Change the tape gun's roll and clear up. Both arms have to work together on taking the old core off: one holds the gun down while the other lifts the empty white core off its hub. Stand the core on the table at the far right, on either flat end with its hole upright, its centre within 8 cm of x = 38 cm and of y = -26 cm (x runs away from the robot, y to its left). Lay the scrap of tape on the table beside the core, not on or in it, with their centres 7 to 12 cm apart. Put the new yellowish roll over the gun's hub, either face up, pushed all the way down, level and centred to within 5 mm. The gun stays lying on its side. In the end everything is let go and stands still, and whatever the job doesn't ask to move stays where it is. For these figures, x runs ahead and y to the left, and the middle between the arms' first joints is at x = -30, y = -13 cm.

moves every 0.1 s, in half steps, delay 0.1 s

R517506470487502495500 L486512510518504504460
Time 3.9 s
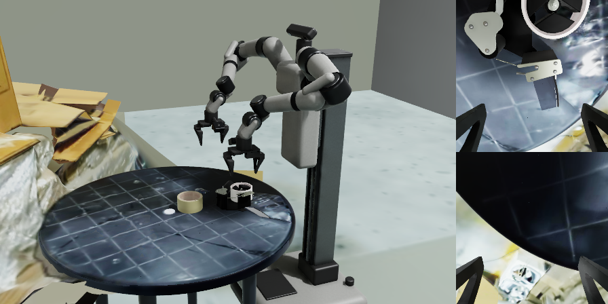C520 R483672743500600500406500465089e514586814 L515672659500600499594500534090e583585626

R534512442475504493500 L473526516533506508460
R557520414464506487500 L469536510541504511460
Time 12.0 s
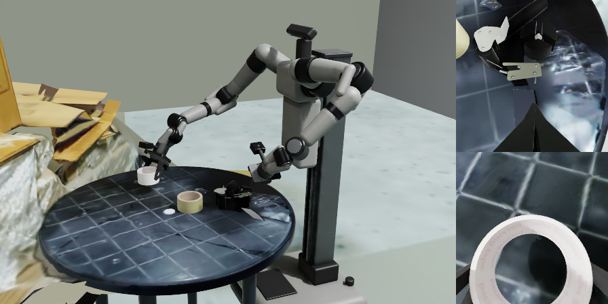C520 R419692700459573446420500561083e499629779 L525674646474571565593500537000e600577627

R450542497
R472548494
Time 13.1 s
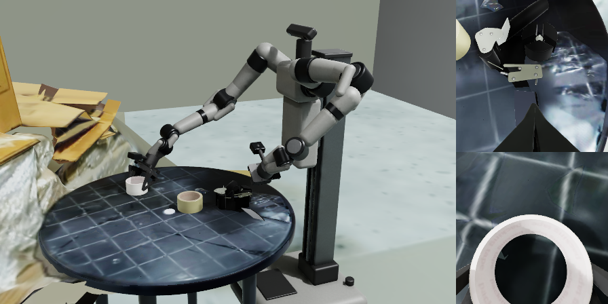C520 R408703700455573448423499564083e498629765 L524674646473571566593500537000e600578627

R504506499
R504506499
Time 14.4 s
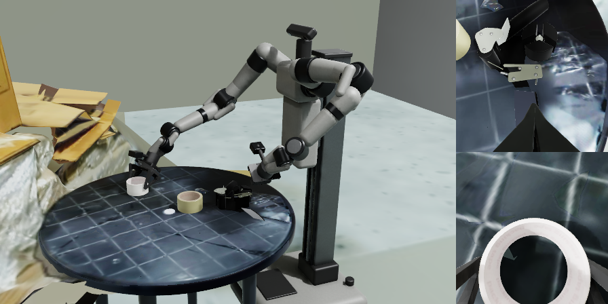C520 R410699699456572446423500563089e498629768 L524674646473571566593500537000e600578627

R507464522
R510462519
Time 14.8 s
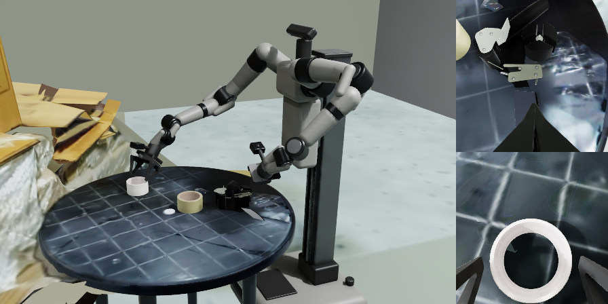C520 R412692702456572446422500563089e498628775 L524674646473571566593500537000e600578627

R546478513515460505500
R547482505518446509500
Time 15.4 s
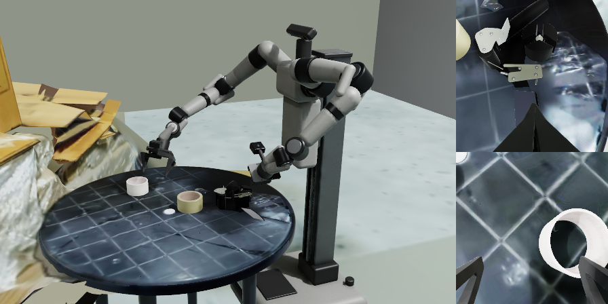C520 R429689702480580443402485514089e498617786 L524674646473571566593500537000e600578627

R553484496519438511500
R554486498519440511500
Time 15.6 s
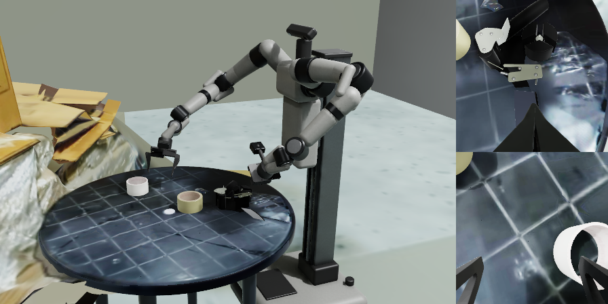C520 R435689701489583445402481491089e497613787 L524674646473571566593500537000e600578627

R554488498519440511500
R553490496519438511500
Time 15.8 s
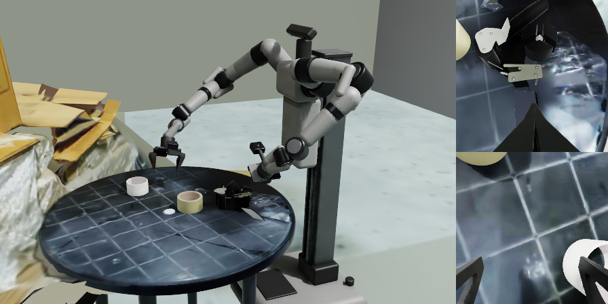C520 R440688701497587450407479469089e497610787 L524674646473571566593500537000e600578627

R553492496519438511466
R553494496519440511466
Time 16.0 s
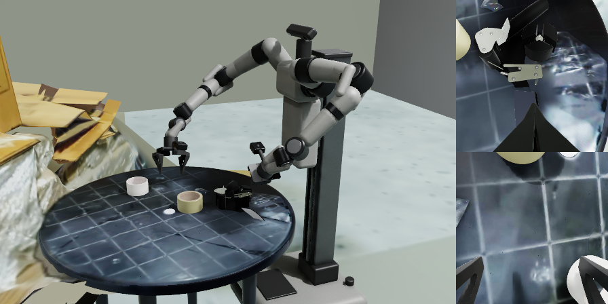C520 R446688701504590456418479448083e496607787 L524674646473571566593500537000e600578627

R558500493520440509479
R563502491520438509500
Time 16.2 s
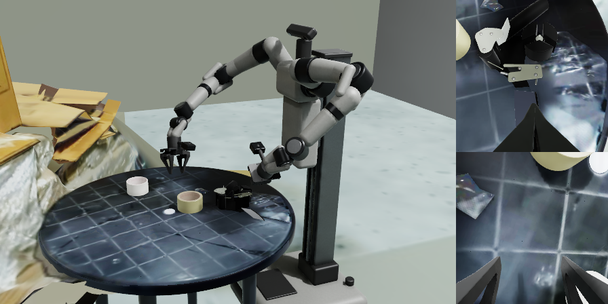C520 R451688701509593465431480430054e496605786 L524674646473571566593500537000e600578627

R563506491520438509500
R558508492519438511500
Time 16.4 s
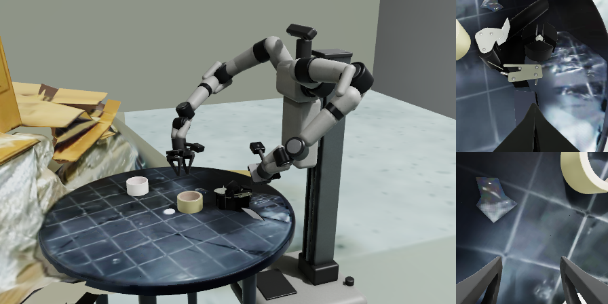C520 R456689701512595471444483419054e496604785 L524674646473571566593500537000e600578627

R557508491519438511500
R558508492520438509500
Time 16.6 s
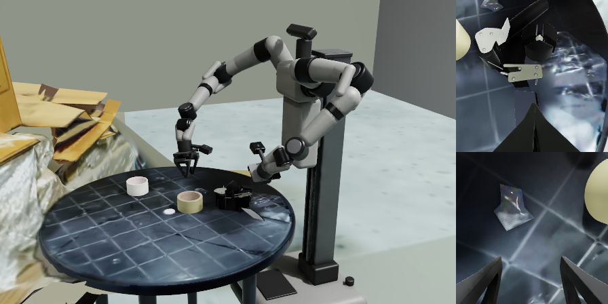C520 R463690700513597481464487408054e495603782 L524674646473571566593500537000e600578627

R550506493518444509500
R543506494516452508500
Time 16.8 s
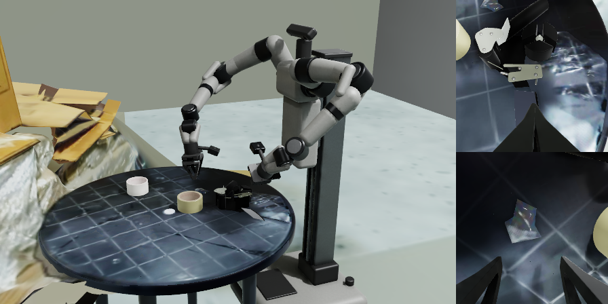C520 R469691700513599491486493401054e494603779 L524674646473571566593500537000e600578627

R520502499509474505500e498504489
R504500501504492501500e500506500
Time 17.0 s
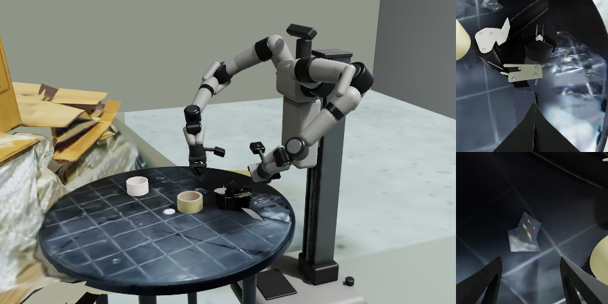C520 R474692699511599499506498400054e494603776 L524674646473571566593500537000e600578627

R497498503
R502502505
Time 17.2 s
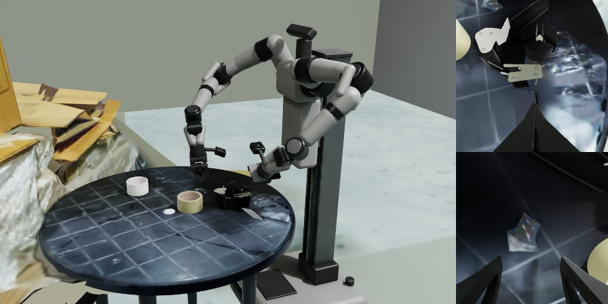C520 R474692698510599500508499400054e494603775 L524674646473571566593500537000e600578627

R501500504
R501500504
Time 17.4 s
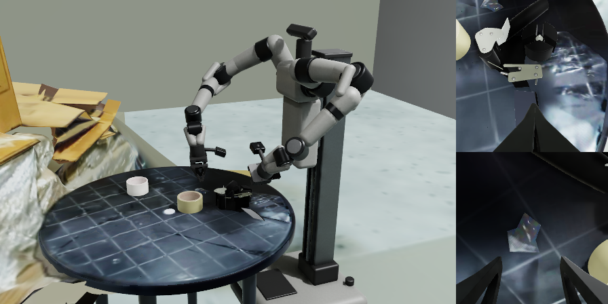C520 R474692698510599500508499400054e494603775 L524674646473571566593500537000e600578627

hold
hold
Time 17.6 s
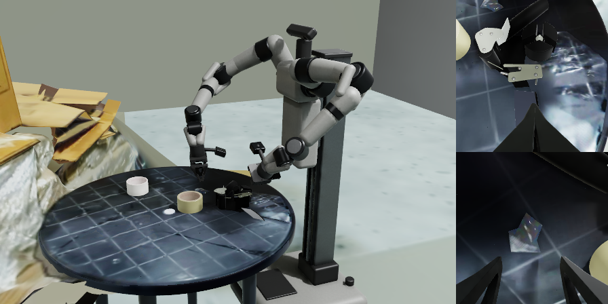C520 R474692699510599501508500400054e494603775 L524674646473571566593500537000e600578627

hold
hold
